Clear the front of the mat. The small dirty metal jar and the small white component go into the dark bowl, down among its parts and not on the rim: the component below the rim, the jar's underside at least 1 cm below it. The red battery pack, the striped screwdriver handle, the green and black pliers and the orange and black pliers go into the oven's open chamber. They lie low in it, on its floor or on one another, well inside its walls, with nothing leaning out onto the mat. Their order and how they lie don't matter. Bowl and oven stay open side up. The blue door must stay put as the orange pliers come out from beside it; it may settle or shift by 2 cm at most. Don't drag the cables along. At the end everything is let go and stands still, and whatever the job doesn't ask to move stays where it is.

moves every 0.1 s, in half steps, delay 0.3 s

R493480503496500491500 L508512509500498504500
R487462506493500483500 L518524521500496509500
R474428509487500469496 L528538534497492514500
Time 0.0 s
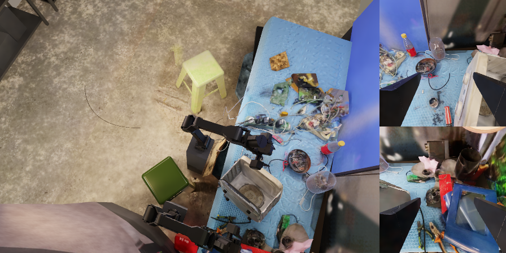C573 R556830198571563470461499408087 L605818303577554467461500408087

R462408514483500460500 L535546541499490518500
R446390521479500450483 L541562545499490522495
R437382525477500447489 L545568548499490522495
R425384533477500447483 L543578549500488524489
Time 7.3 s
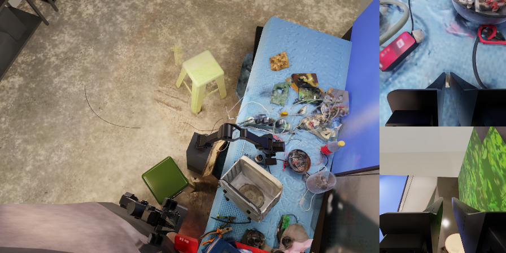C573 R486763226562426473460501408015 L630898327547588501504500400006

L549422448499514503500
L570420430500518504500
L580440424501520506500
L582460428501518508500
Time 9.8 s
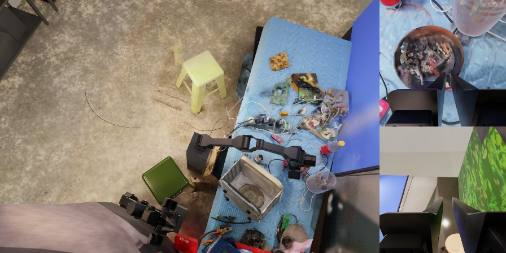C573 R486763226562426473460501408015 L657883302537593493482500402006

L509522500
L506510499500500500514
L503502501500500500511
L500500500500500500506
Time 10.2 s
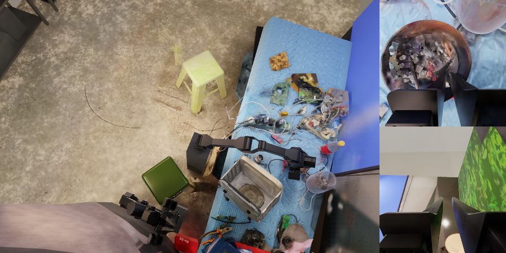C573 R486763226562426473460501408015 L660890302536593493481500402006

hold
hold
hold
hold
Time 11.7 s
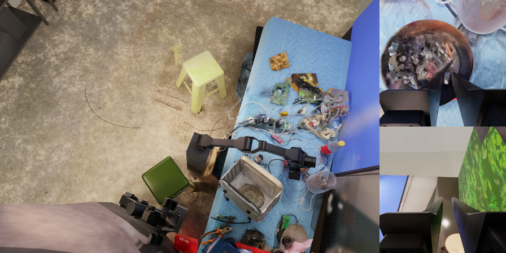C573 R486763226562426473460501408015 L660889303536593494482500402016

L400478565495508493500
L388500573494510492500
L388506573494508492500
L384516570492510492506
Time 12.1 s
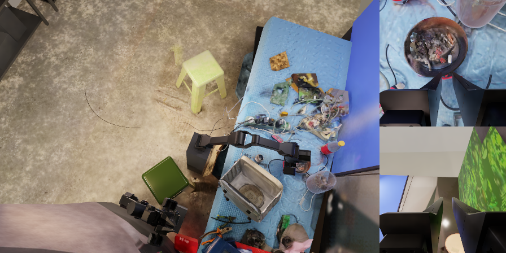C573 R486763226562426473460501408015 L648879309538592491479499402016

L383520568492510492506
L383524562492510491510
L381526558492508491506
L378524544491508489510
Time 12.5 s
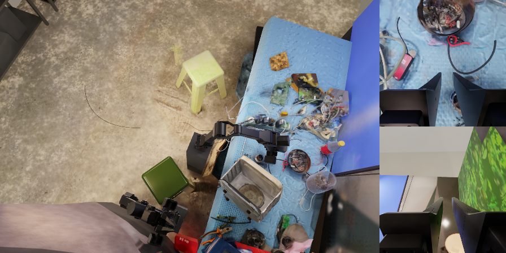C573 R486763226562426473460501408015 L625879323543589484473495404020

L374524531490508487506
L373518494488508488510
L376514464489508490505
L397508442488508492500
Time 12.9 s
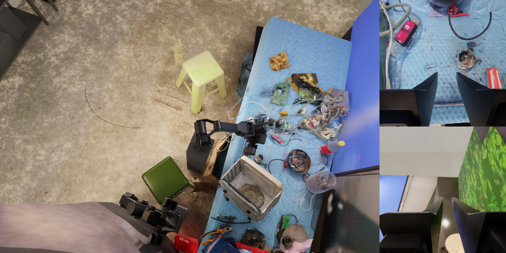C573 R486763226562426473460501408015 L604883333548585476468492406030

L415508434486506493500
L436504438484506494500
L448508446486506497500
L467506464490506498500
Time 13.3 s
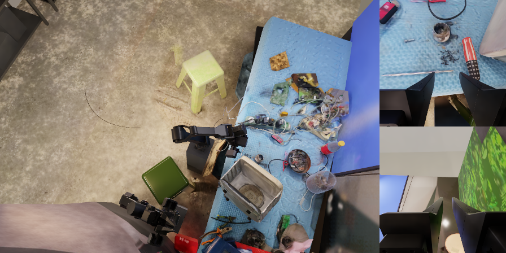C573 R486763226562426473460501408015 L581885328553578467461488409040

L477506473493504499500
L490502487
L496500495
hold
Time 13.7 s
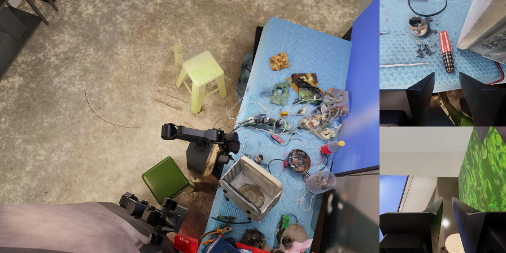C573 R486763226562426473460501408015 L570886316554573457457480412040

hold
hold
hold
L508512492500502500500
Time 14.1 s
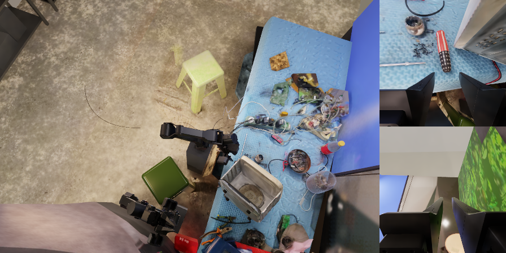C573 R486763226562426473460501408015 L569887315554572456457479412040

L516522482500504500500
L523526477
L522530480500502500500
L521526482
L517526484
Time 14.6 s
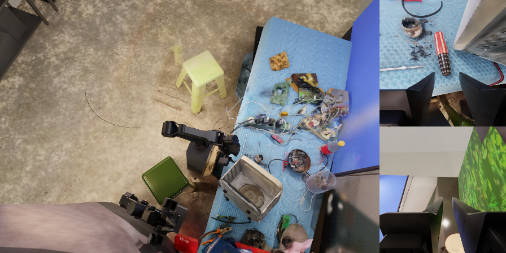C573 R486763226562426473460501408015 L571889313553572455455480413040

L514520487
L511516491
L507510495
L502506499
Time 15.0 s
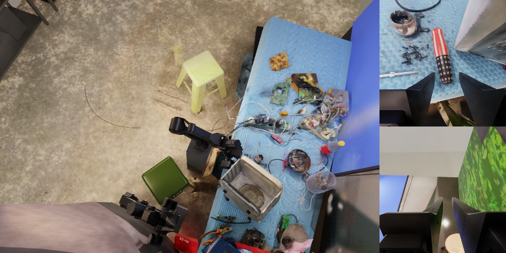C573 R486763226562426473460501408015 L575894310553572455454480414040

hold
hold
hold
L500500500500500500461
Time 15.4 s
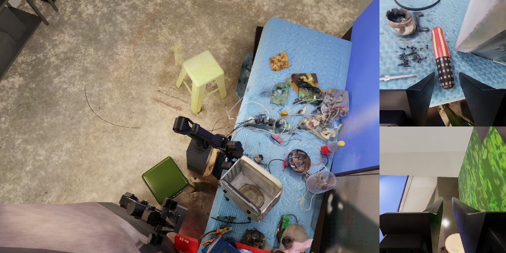C573 R486763226562426473460501408015 L576896308553572455454480414040

L498502501500502500461
L500500500500500500476
L501498497500500500480
L502498499500500500480
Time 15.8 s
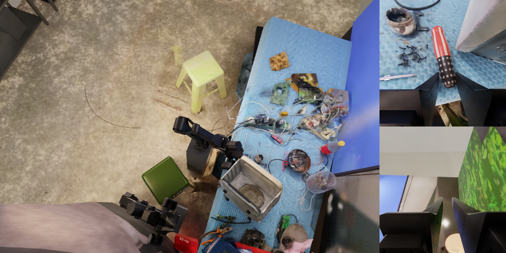C573 R486763226562426473460501408015 L576896308553572455454480414023

L500500500500500500480
hold
hold
hold
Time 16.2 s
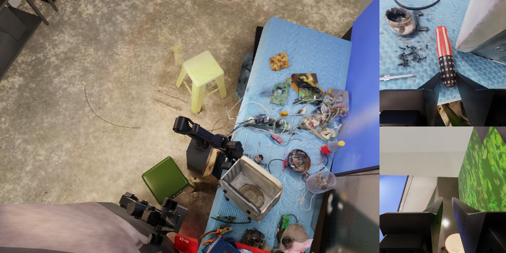C573 R486763226562426473460501408015 L576896308553572455454480414021

hold
L489486509
L478474520
L474456531496494502490
L476442534494490502490
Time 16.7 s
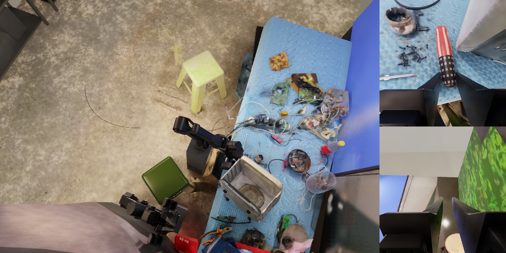C573 R486763226562426473460501408015 L576896309553572455454480413021

L475416539492478506490
L474396542488470507490
L477378538486464508490
L478376534487462510490
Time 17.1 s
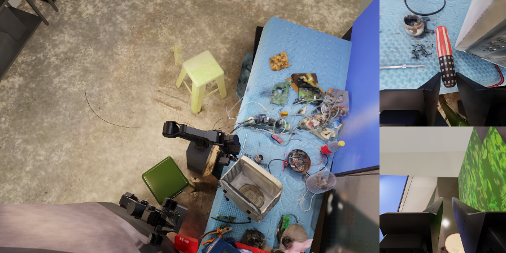C573 R486763226562426473460501408015 L571888314553572456458477412021

L479372522490460511490
L479372518488460514490
L483370505487462514490
L482374495484464518490
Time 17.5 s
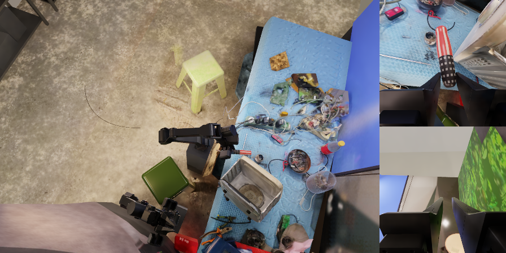C573 R486763226562426473460501408015 L566863321559572464483467407021

L482380464479470522490
L484388442474474526490
L484404418473480527490
L485416404473482527490
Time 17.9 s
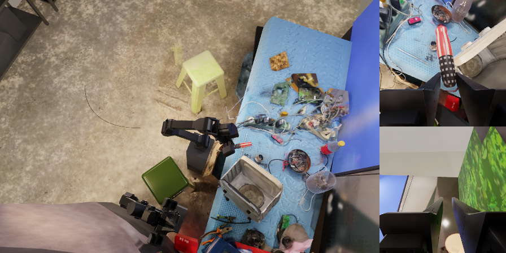C573 R486763226562426473460501408015 L561837322560575472511458410021

L491438388473484529490
L500450384474480531490
L515474393481482532490
L526494404486482532490
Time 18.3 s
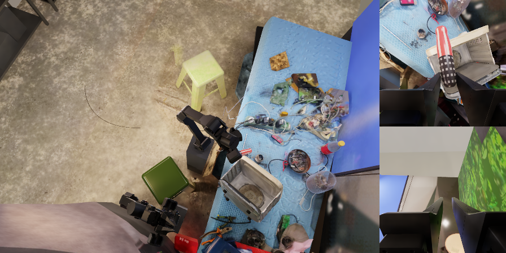C573 R486763226562426473460501408015 L558819305548580464532446422021

L532508427490486528490
L534514442493488525490
L530512463496492517490
L521512473498496512490
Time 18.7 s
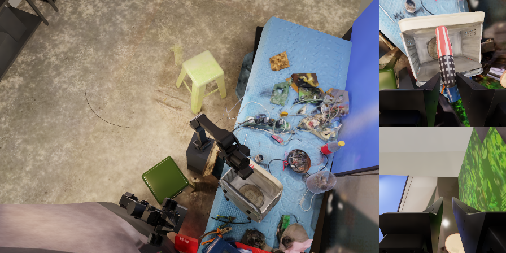C573 R486763226562426473460501408015 L561815284534585461554448434021

L510506489
L503502497
hold
hold
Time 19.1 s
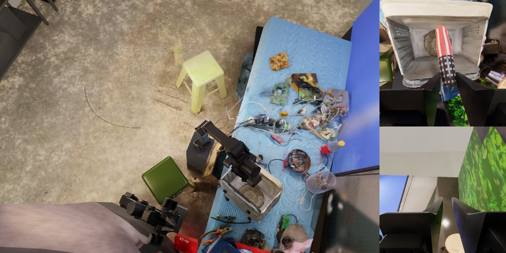C573 R486763226562426473460501408015 L566818276527588460562453437021

hold
L503520492503498501490
L506540489506498504490
L512566482510498509490
L515580478513498510490
L515588474515498509490
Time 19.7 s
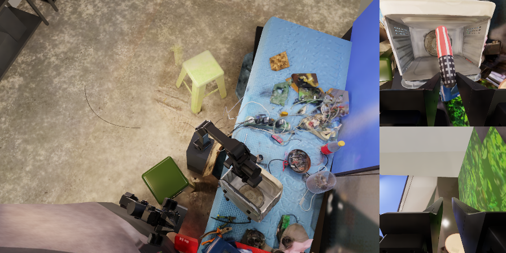C573 R486763226562426473460501408015 L566820276526588461563454438021

L514586477515498509490
L514588481514500512490
L513590486512500512490
L512590486512502512490
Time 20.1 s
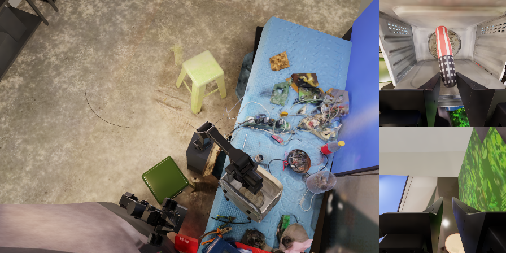C573 R486763226562426473460501408015 L569835271521593470566464435021

L511590484512502512490
L510582487511502510490
L509576490510500509490
L507564491510500509490
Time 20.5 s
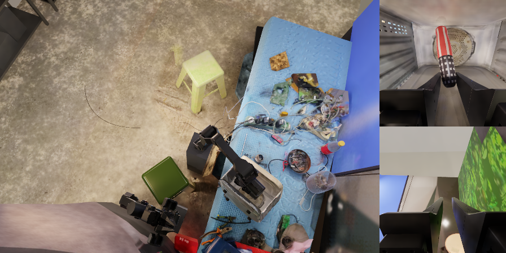C573 R486763226562426473460501408015 L571853269513597478569475432021

L508556492509500507490
L504542494507500506490
L503532497
L501518497
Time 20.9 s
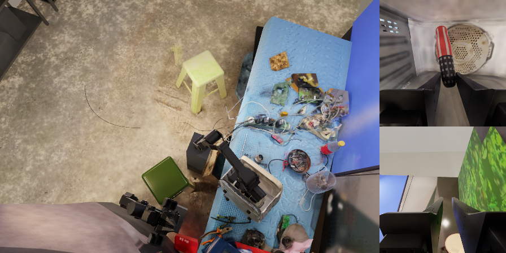C573 R486763226562426473460501408015 L572866267508598484570483430021

L502506499
hold
hold
L495510493496502506508
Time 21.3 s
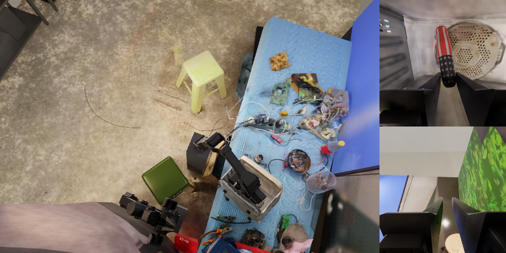C573 R486763226562426473460501408015 L573872266505599487570487430021

L491518484491506510500
L495526483491504510500
L498528486494504507508
L502528488497502503508
L506526493
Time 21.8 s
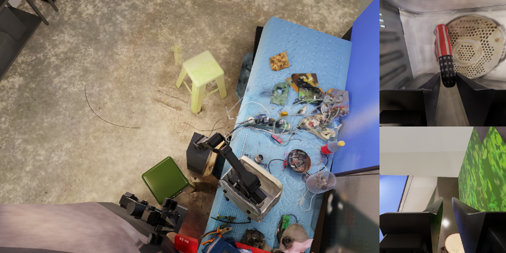C573 R486763226562426473460501408015 L572874264500599483569487429022

L506516499500500500514
L503506501500500500513
L501502502500500500508
hold
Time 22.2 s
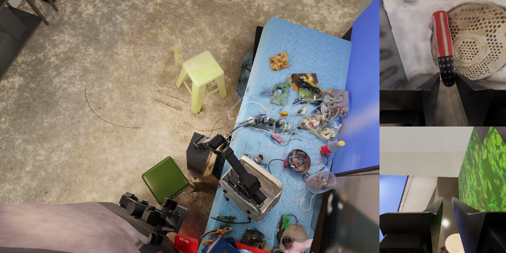C573 R486763226562426473460501408015 L572879261498598481569487428026

hold
hold
hold
hold
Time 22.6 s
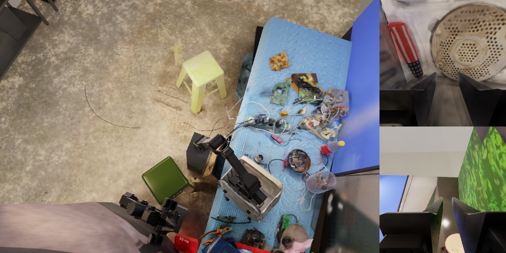C573 R486763226562426473460501408015 L572879262498598480569487429035

hold
hold
hold
hold
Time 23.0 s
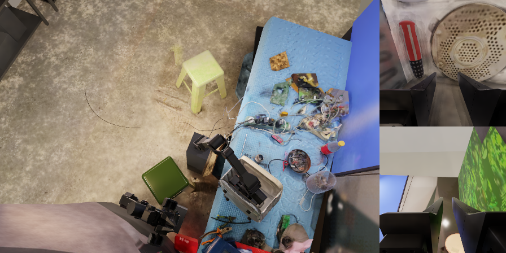C573 R486763226562426473460501408015 L572879262498598480569487429035

L497476503497500499500
L493456509496498495500
L492426512492498492500
L491414515490498491500
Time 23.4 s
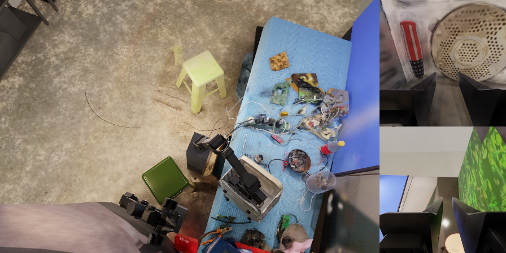C573 R486763226562426473460501408015 L572879262498598480569487429035

L490406517487498490500
L490406517489498490500
L487406516489498490500
L487406516489498490500
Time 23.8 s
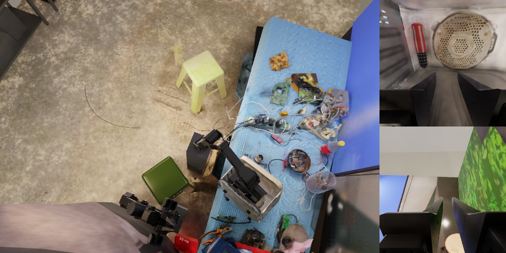C573 R486763226562426473460501408015 L570865264503597475568480430035

L485406522489498490500
L482406525491500489500
L461402530494504487500
L443396534495510485500
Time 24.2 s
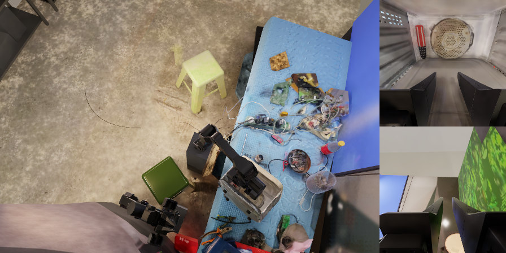C573 R486763226562426473460501408015 L568846267510594467567469433035

L413424496499514487500
L396456456500514491500
L398506420507514495500
L411536410509514496500
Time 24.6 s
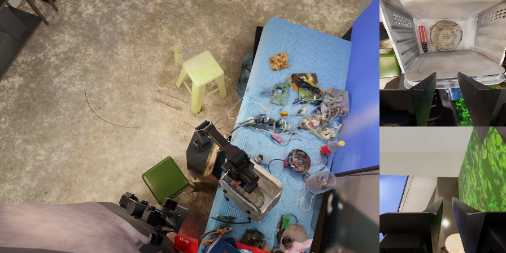C573 R486763226562426473460501408015 L559827272517591463561461431035

L428568405512512497500
L439580404513512499500
L451590408514510498496
L452594410513512499500
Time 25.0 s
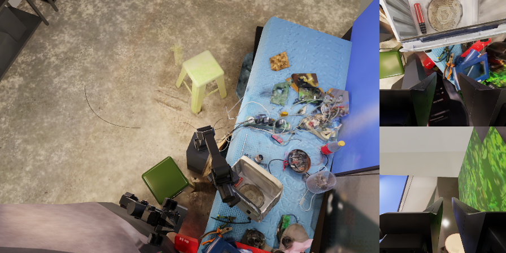C573 R486763226562426473460501408015 L542827260517592465553461424035

L457596412513510499495
L457600412513512499500
L462600412510510498500
L463602414510510498500
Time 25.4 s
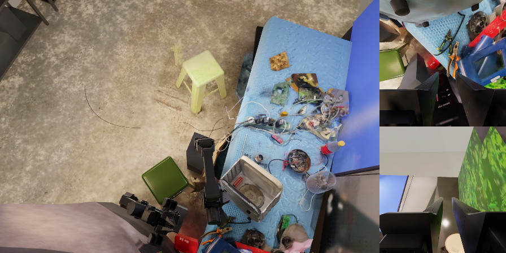C573 R486763226562426473460501408015 L531845241516595472546468417027

L467594423508510499500
L468586431508510499500
L475568443506508498500
L478558453504506498500
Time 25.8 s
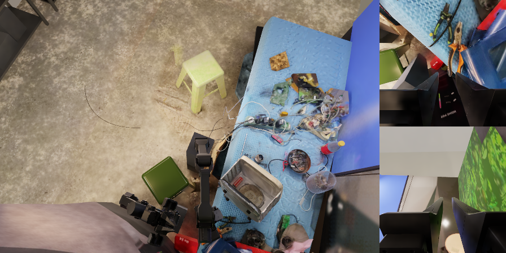C573 R486763226562426473460501408015 L523868223515597480539476411028

L487540469
L490528478502504499500
L495512489
L500502496
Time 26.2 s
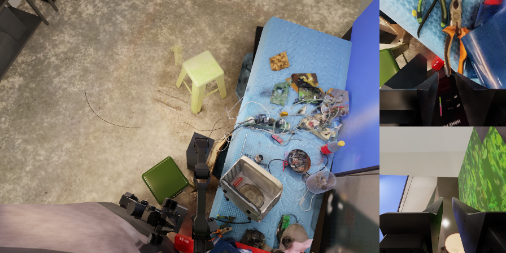C573 R486763226562426473460501408015 L518882212515597483534479408028

hold
hold
hold
L501516497502496504500
